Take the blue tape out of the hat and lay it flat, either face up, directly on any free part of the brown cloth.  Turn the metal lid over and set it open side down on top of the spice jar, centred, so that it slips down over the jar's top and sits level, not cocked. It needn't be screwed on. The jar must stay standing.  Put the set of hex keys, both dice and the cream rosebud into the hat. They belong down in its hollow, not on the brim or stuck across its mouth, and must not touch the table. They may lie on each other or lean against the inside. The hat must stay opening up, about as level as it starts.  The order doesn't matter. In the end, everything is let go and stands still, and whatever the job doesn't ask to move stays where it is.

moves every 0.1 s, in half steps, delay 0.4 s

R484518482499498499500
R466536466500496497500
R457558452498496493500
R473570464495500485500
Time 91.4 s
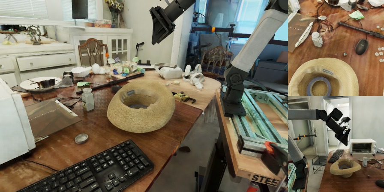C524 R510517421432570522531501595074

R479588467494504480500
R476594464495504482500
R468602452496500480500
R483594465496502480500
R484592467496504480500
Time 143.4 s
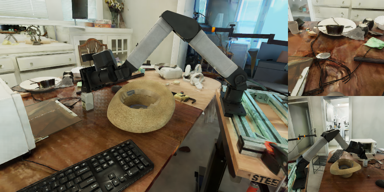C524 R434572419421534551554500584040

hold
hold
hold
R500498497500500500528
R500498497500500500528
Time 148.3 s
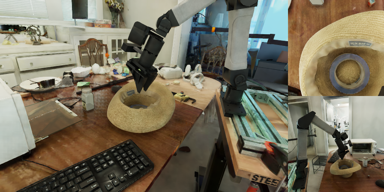C524 R499561396462592513557512581040

R513536495500498489500
R513534495500498489500
R513532495498498490500
R510526495500498492500
R508516497
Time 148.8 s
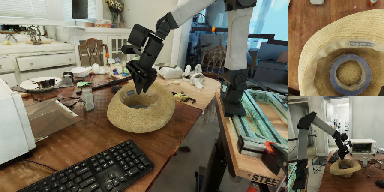C524 R499563396463592513558512581040

R504508498
hold
hold
hold
R492518500
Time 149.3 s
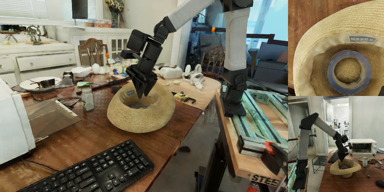C524 R501567395467594512558510581040

R484534499
R484546499
R484548499
R484546499
R484546499
R484542499
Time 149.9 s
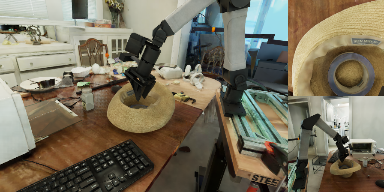C524 R499570395466593512558511581040

R484536499
R487522499
R485514502
R480510501
R480512501
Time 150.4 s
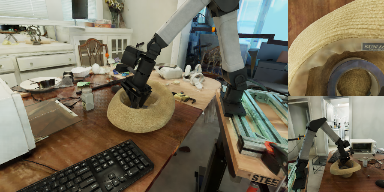C524 R496580395467594512557510581040

R483504501
R480500501
R476500502500502506500
R476506502
R476506502
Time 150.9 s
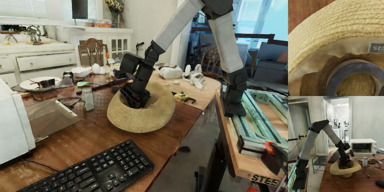C524 R495587395469594512557509581040

R479502499
R479496499
R479494499
R479494499
R479492499
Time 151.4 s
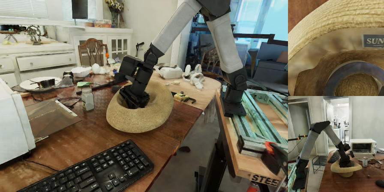C524 R495589395469594512558509581040

R479492499
R479492499
R484492499
R490494499
R496496499
R496496499
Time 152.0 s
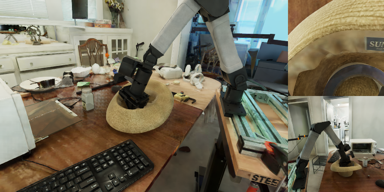C524 R494590395469594512558509581040

R496496499
R497496500
hold
hold
hold
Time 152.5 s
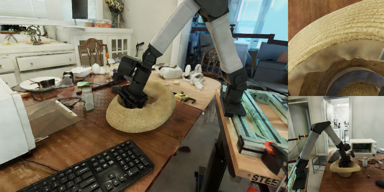C524 R492589395468594512558509581040

R498498496500498500490
R495498493500498500490
R495498493500500500468
R500500497501500499472
R506504500501500499482
R506504503501500499484
R506504503503500497484
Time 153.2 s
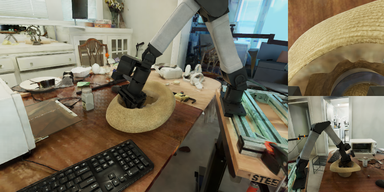C524 R491588394466593512558511581022

R506504503503500497484
R506490503506498497490
R506476503507498495490
R502464507511498494490
R492450512515498495490
R482440516520498499490
R478436518523498502490
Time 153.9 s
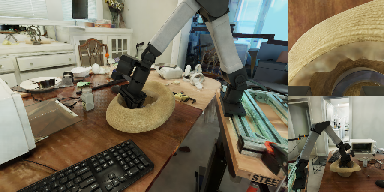C524 R492588394468594511558510581015

R483436522526498502490
R484434523527498500490
R483428528528498499490
R482424532531498499490
R482416538537496496490
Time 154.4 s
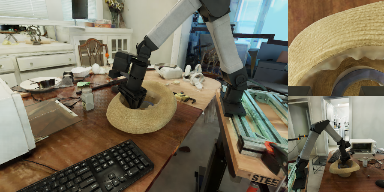C524 R494583393477596517557499582015

R486414542541494491490
R487410553545494487490
R490410564547494484490
R496420578543496485490
R496426584536496487490
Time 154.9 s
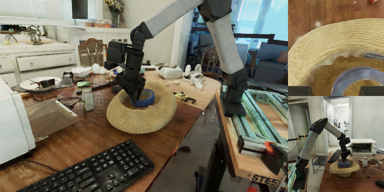C524 R493571395485594530554482582015

R501440593526498489490
R504452607518502492490
R508468592512500492490
R512476590505500494490
R512480590498500496490
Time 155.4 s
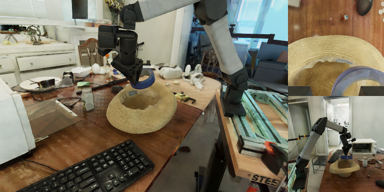C524 R492555403493587548549461578015

R512480590494500497490
R511484597489502503490
R508488594486500506490
R509490590482498508490
R510488563487496505490
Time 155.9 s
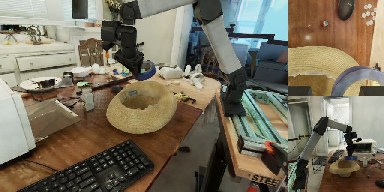C524 R494552420499587550551458575015

R508492562486494506490
R504498569488496508490
R505504580485496511490
R506502568490496507490
R507512566490496505490
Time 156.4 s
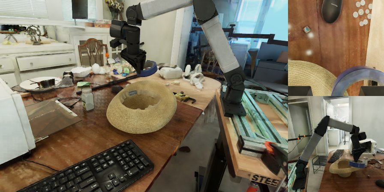C524 R497554437500592540556467576015

R506520568490494505490
R503526579489494506490
R508516568493496505490
R511516570495494506490
R509518573495494509490
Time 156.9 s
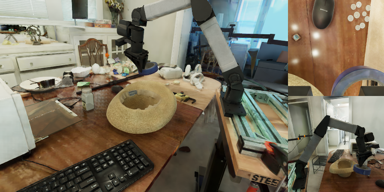C524 R498556450496595532559477577015

R505524580493492510490
R510518566496494507490
R513520569497494506490
R512520573499494507490
R508526583499494510490
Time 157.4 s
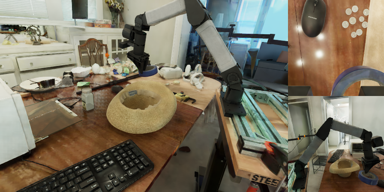C524 R499562463492596525561485578015

R514520567499494507490
R517522570500494508490
R514522573502494510490
R511528583502494513490
R515522566500494508490
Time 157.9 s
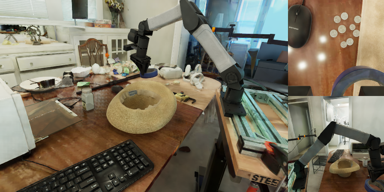C524 R502568476488597521562490578015

R518528566502494507490
R514532567502494510490
R512538576505494513490
R515526557503496508490
R518528549503496506490
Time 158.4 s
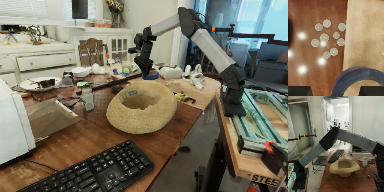C524 R505575488483596520562495578015

R510526545503496506490
R505528545505494507490
R507524539503496506490
R510522534504496504490
R507516528506498503490
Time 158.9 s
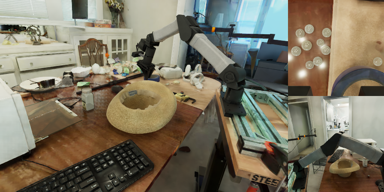C524 R508583498478596519562499578015

R505514524506496503490
R506514520
R509516519
R511518518
R512524519
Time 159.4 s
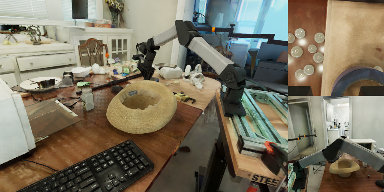C524 R508588502475595519562500579015

R512524516
R515524514
R516522509
R516522509
R516522509
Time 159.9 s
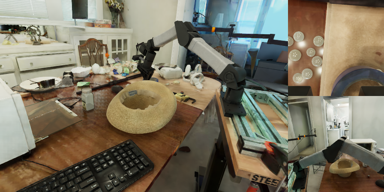C524 R507589504474594521561499579015

R516522509
R516520506
R514518499
R511516497
R508512497
R508510494
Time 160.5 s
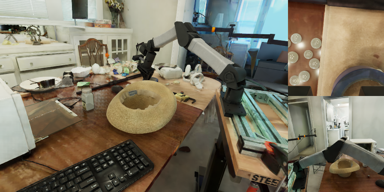C524 R507590505473594522560499580015

R505508494
R505506494
R504504496
R504504496
R504504496
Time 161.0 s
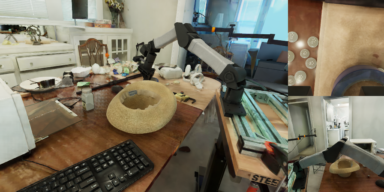C524 R508592506473594522560499580015

R504504496
R504504496
R504504496
R504504496
R504504496
R504504496
R504492496
R503480497
R496456502504500498490
R488432508510500498490
R480416506517500499490
R469400510527498503490
R477398498529500507490
R478398488530500511490
R481414488522500512490
R481430494512500511490
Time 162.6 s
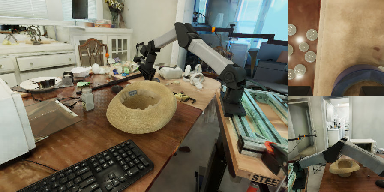C524 R511592503477595519560498580015

R476444508508500512490
R474456511506500514490
R473466508503498514490
R476474505501498514490
R476474505502498513490
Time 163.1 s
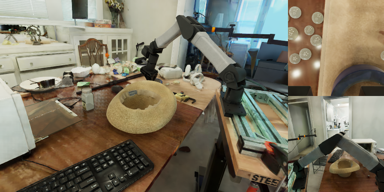C524 R514592497480595522561495579015

R476480505502498510490
R476486505503498508490
R476492505503498508490
R476498505502498510490
R476504505502498510490
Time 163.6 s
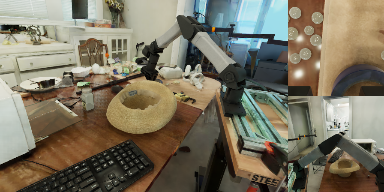C524 R514592497478595520561497579015

R478504504502498510490
R478504504503498508490
R476504502502496507490
R477504501503496506490
R477504501503496506490
R477504501503496506490
R479504499503496506490
